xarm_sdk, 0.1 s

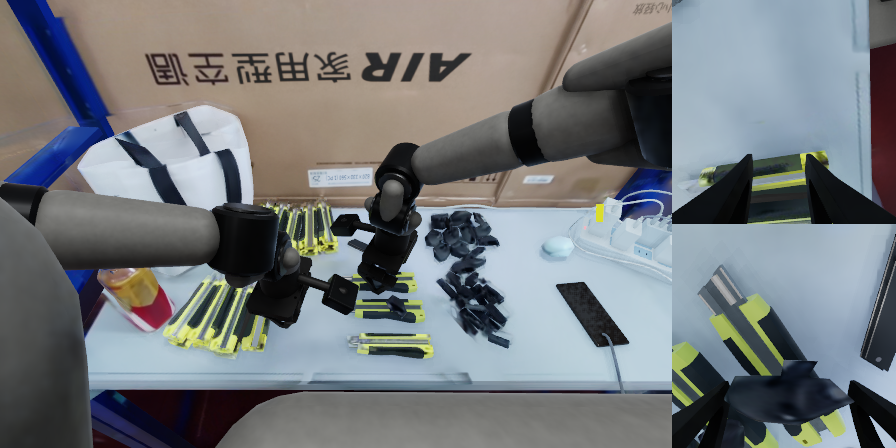R 440 -37 31, -1 1 -100, 88 -48 -1, 75. L 336 135 65, 0 0 -100, -97 23 0, 32. Base. Camera 66 60 550, 70 -1 -72, 0 -100 1
right.set_servo_cartesian([440.1, -37.0, 31.0, -179.5, -0.1, 61.6])
right.set_gripper_position(712)
left.set_servo_cartesian([335.9, 134.5, 65.4, 179.8, -0.2, -103.5])
left.set_gripper_position(307)
base.move(0.0, 0.0, 0.0)

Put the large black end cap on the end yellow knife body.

right.set_servo_cartesian([439.4, -36.4, 31.1, -179.4, -0.1, 61.3])
right.set_gripper_position(850)
left.set_servo_cartesian([336.0, 134.6, 65.4, 179.8, -0.2, -103.5])
left.set_gripper_position(316)
base.move(-0.2, -0.2, 0.0)
